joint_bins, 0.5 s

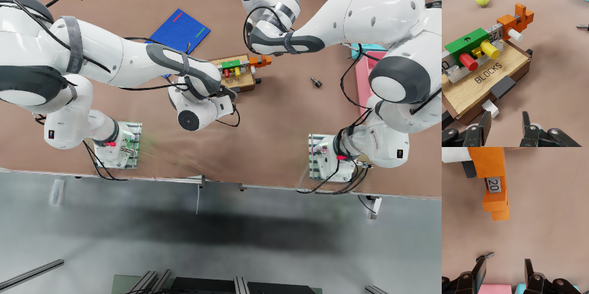R joints -92 -15 138 -118 -17 111 -42, 403 -217 191, 11 -48 -87, 99 14 5, 48. L joints -92 5 14 -141 81 153 -122, 167 1 137, 58 -33 -74, -50 -87 0, 40. Camera -246 9 1035, 22 1 -98, 6 -100 0

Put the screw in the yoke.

124 165 112 84 116 162 165 143 128 128 128 128 128 128 128 121
